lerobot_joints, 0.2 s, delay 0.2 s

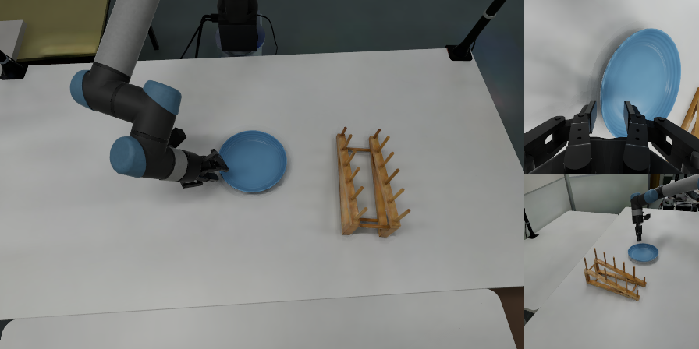R joints -201 -42 64 -84 -68 125, 697 -29 62, -27 51 -82, -39 72 57, 33. Camera 1078 87 864, -42 0 -91, 0 100 1
{"j1.pos": -201.3, "j2.pos": -41.7, "j3.pos": 64.1, "j4.pos": -84.3, "j5.pos": -68.1, "j6.pos": 124.6, "grip.pos": 38}

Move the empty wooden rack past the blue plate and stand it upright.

{"j1.pos": -193.9, "j2.pos": -50.4, "j3.pos": 68.7, "j4.pos": -92.4, "j5.pos": -70.6, "j6.pos": 143.7, "grip.pos": 53}
